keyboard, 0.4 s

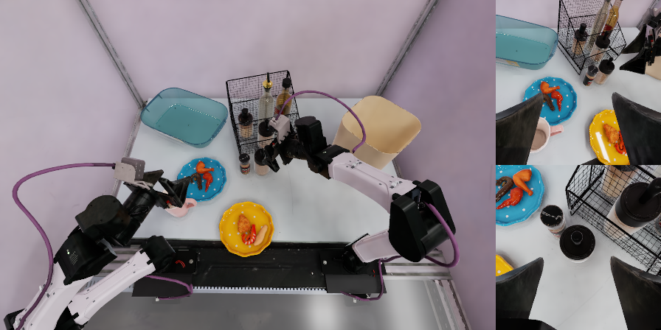R 63 686 460, -68 51 53, 61 0 79, 85. L -213 539 293, 37 10 92, 92 -19 -34, 86. Camera 849, -2 86 51, 100 3 0

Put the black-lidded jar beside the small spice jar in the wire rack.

R> a13 f29 w13
